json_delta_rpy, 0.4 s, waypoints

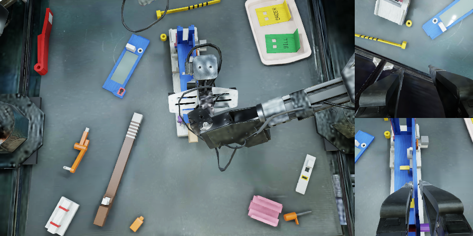R 77 -48 127, 75 4 -66, 4 -100 -1, 5. L 284 81 209, 3 -11 -99, -44 89 -11, 33. Camera -199 8 874, 24 0 -97, -4 -100 -1

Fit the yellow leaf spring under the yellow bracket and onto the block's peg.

{"right": {"position": {"x": 0.0, "y": -0.1, "z": 0.0}, "grip": 0.00}, "left": {"position": {"x": 52.6, "y": -32.5, "z": -126.2}, "rotation": {"roll": 6.0, "pitch": 1.2, "yaw": -14.3}}}
